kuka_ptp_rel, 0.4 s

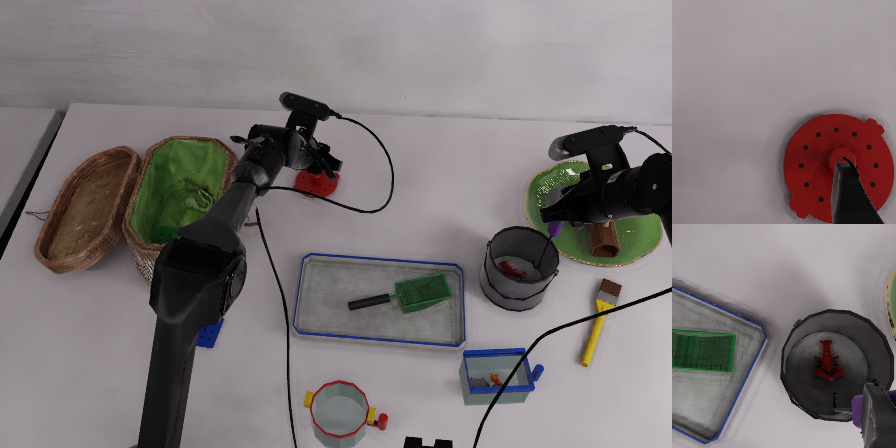R joints 3 85 -83 14 60 -22, 381 -226 260, 51 23 -83, 39 -92 -2, 10. L joints -11 133 -119 -4 37 10, 607 148 108, 64 -19 -75, -34 -94 -6, 33. Camera -217 56 957, 62 4 -78, 6 -100 0

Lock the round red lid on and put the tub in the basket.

R: PTP_REL {A1 0.00, A2 0.07, A3 0.02, A4 -0.04, A5 -0.14, A6 -0.01}
R: GRIP(0.0)
L: PTP_REL {A1 0.26, A2 3.83, A3 -3.79, A4 -0.54, A5 2.64, A6 -0.87}
L: GRIP(32.9)
